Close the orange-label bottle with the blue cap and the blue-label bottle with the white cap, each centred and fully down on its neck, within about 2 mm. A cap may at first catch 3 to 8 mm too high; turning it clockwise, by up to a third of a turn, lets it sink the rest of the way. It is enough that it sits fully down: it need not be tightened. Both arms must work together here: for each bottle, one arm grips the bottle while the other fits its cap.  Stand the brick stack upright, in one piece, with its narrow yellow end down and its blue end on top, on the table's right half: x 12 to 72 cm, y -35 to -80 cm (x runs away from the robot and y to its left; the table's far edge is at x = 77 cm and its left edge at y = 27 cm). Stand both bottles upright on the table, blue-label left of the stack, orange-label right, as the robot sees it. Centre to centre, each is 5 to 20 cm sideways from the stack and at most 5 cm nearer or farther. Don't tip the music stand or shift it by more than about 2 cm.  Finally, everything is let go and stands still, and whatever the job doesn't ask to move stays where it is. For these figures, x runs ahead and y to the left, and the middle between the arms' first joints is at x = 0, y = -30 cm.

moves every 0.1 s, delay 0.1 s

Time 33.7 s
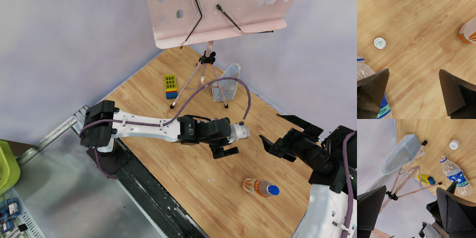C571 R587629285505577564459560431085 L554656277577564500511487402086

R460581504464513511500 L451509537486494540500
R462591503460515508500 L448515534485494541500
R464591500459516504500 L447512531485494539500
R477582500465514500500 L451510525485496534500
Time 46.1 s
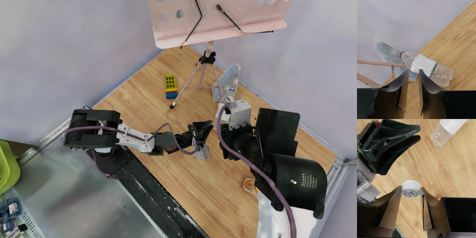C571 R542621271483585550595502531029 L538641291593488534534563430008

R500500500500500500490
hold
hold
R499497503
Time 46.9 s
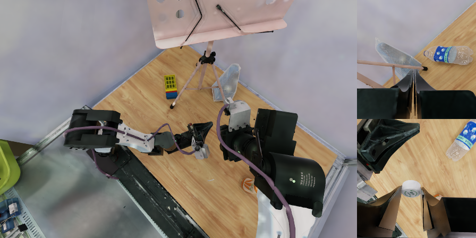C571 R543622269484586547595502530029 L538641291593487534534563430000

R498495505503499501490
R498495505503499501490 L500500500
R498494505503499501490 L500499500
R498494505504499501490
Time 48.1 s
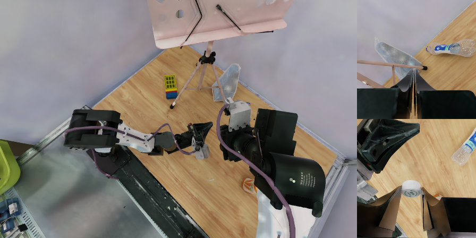C571 R543622269484586547595502530029 L538641291593488534534563430000

R498494505503499501490 L500497500
R498494505503499501490 L500496500
R498495505503499501490 L500496500
R498494505503499501490 L500496500
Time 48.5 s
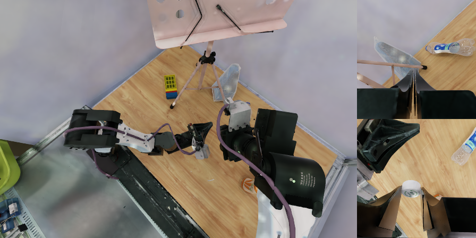C571 R543622269484586547595502530029 L538642291593488534533563430000

R498494505504499501490 L500496500
R498494505503499501490 L500496500
R498495505503499501490 L500496500
R498495505503499501490 L500495500
R498495505503499501490 L500496500
R498495505503499501490 L500496500
R498494505503499501490 L500496500
R498495505503499501490 L500496500
R498495505503499501490 L500496500
R498495505503499501490 L500496500
R498495505503499501490 L500496500
R498495505503499501490 L500496500
R498495505503499501490 L500497500
R499495504503499500490 L500498500
R500497503
R500499502
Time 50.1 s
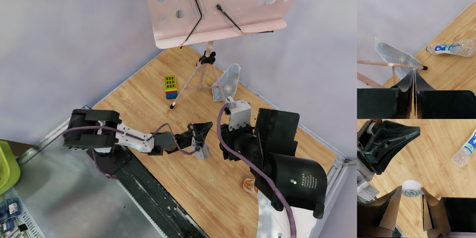C571 R542621270483585549595502531029 L538641291593488534534563430000

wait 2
R500500500
R501503497498500500490
R501504496
R501504496
R500504496
R500504496
R500504496
R500504496
R500504496
R500504496
R500504496
R500504496
R500504496
R500503496
R500502497
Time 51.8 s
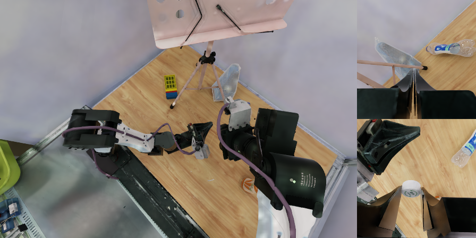C571 R542621270483586549595502531029 L538641291593488534534563430000

R500501498
R500500498
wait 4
L493502503495500501540
L485506507490501502540
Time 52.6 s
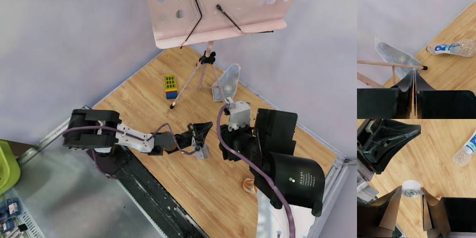C571 R542622270482586548595503531029 L538641291593487534534563430003

L469513513480501506540
L457526519472501511509
L450538522465499515505
L449547520461499518500
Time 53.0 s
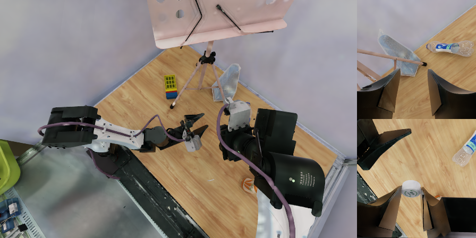C571 R542622270482586548595503531029 L529636296593490537536550421046

R500500500 L449558515457498521500
R499502500499500499490 L448566513455497523500
R493515501495501499490 L447570509454495524500
R487528502491501499490 L445572506453494524500
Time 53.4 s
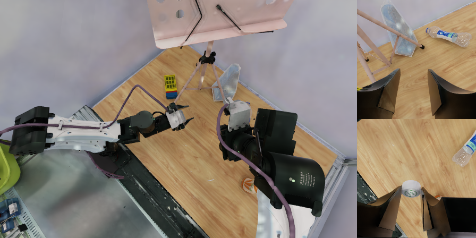C571 R542622270482586548595503531029 L515638304591508541539522410046

R477550503485502498490 L445569502452492525500
R471567507480503497490 L445563500452491524500
R469580511478505494490 L448553497452489522500
R469585513477506492490 L452540495454488518500
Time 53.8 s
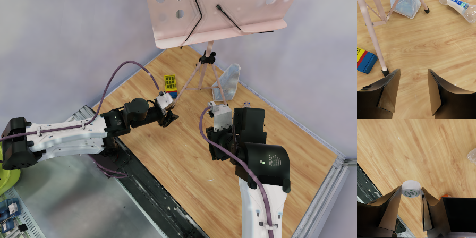C571 R534634269482592534594507532029 L499651310582539542548493413046

R470585512479506489490 L455533493455487515500
R471581511480506488490 L456529491456486513500
R474576510483506487490 L460526490459486511500
R477572508485506486490 L465524489461486509500
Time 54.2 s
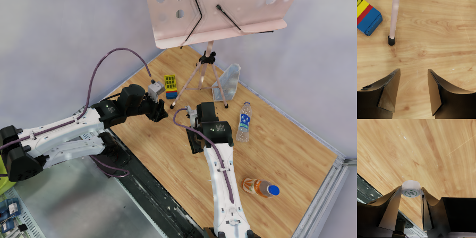C571 R522660271488599510595508530029 L486658314570562537564469430046

R487559509491506489490 L472521487466488507500
R494546511498505491490 L476518487470490505500
R501532511502505494490 L483513487476493503500
R503526508503504495490 L487509489480494502500
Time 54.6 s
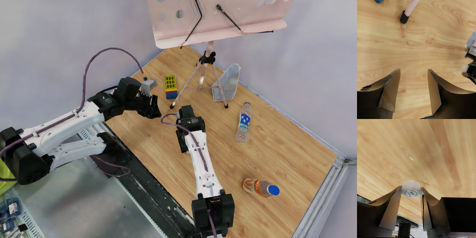C571 R515679272496600498596504529029 L478663314561574528575457450046

R505526503501503496490 L493506490485497502500
R505527501499503496490 L496504491489499502500
R505521501499502496490 L498503492492500502500
R505516501499502496490 L498503493493501502500
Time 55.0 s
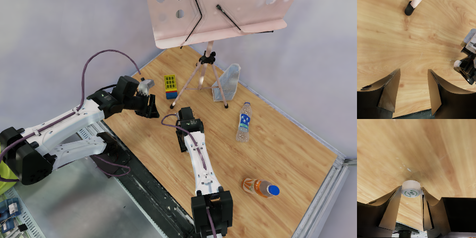C571 R515684273497600500596503527029 L476664313560576524577453457046

R505512499499502497490 L498503494493501502500
R505510498498502497490 L498503494493501502500
R505509497498502497490 L498502494494501502500
R504508497498502497490 L498503494494501502500
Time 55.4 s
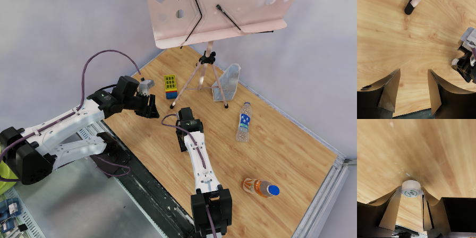C571 R515686274497600500596503527029 L476664313560577524577453458046

R504508497498502497490 L498503494494501502500
R504508496498502497490 L498503495494501502500
R504508496498502497490 L498502495494501502500
R505508496497502497490 L498502495494501502500
R505507497498502497490 L498503494494501502500
R504507497498502497490 L498503494494501502500
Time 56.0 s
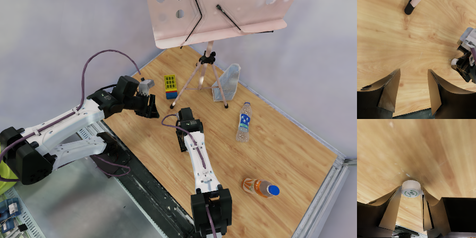C571 R515686274497600500596503527029 L476664313560577524577453458046

R504507498498502497490 L498503494494501502500
R504507497498502497490 L498503494494501502500
R504507497498502497490 L498503494494501502500
R504507498498502497490 L498503494494501502500
R504507498498502497490 L498503495494501501500
R504507497498502497490 L498502496496500501500
R504507498498502497490 L498501498
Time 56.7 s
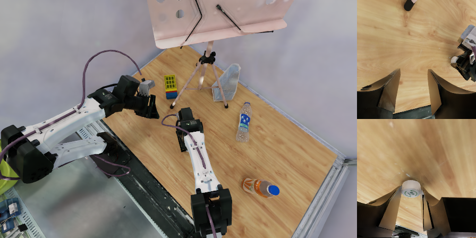C571 R515686274497600500596503527029 L476664311559578520578452459046

R504507498498502497490
R504507498498502497490
R504507498498502497490
R504507498498502497490
R504507499499502497490
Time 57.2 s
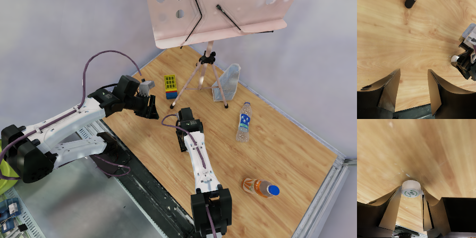C571 R515686274497600500596503527029 L475665311559579519578452460046

R504506499499502497490
R504505499499502497490
R504505498499501497490
R504505498499501497490
